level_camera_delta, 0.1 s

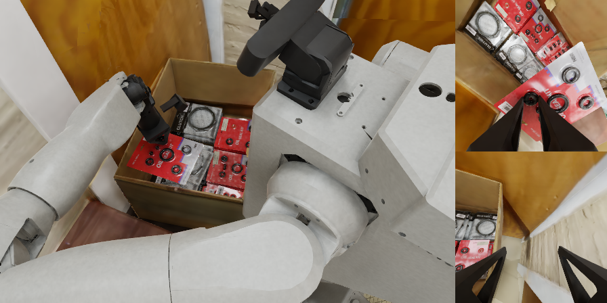R 85 767 907, -64 63 45, 27 -37 89, 89. L -185 806 514, 18 98 3, 54 -7 -84, 25. Camera 979, 0 86 51, 100 0 0

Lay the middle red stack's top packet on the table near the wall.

R500500500 L483493482502502501475
